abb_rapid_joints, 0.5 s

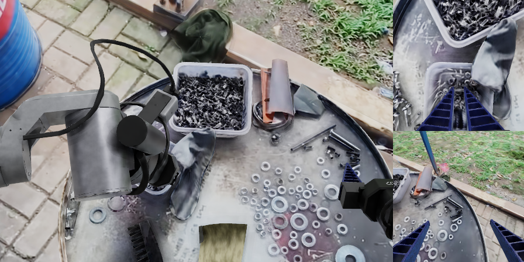R joints -11 -8 -7 -139 -15 87 -92, 443 -217 112, 81 13 -57, 16 -99 -1, 103. L joints -67 61 -66 -112 59 69 37, 424 143 22, 36 -12 -92, -33 -94 0, 18. Camera 126 20 764, 45 8 -89, 17 -99 0
T_ROB_R: MoveAbsJ [-11.3,-8.1,-6.6,-138.7,-15.2,87.0,-91.8], vmax, fine, tool0;
T_ROB_R: g_MoveTo 103.4;
T_ROB_L: MoveAbsJ [-66.8,60.8,-65.7,-111.6,59.2,69.3,37.3], vmax, fine, tool0;
T_ROB_L: g_MoveTo 18.3;

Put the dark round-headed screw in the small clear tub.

T_ROB_L: MoveAbsJ [-66.7,61.1,-65.7,-111.8,58.8,69.0,37.2], vmax, fine, tool0;
T_ROB_L: g_MoveTo 31.2;
